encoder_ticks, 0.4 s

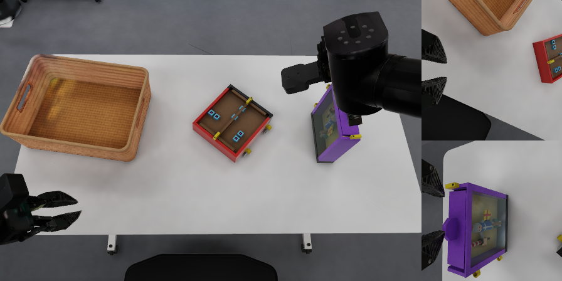R joints -121 -37 135 -100 -17 53 70, 503 -349 232, 1 -42 -91, 100 2 0, 50. L joints 74 61 57 -144 36 36 -40, 267 296 160, 29 -49 -82, -86 -52 0, 21. Camera 146 -6 872, 39 -1 -92, 2 -100 2
672,1630,3584,908,1849,2656,2847,50,2890,2743,2699,413,2458,2462,1594,21

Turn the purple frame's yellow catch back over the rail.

625,1520,3590,801,1846,2635,2823,26,2890,2743,2699,413,2458,2462,1594,21
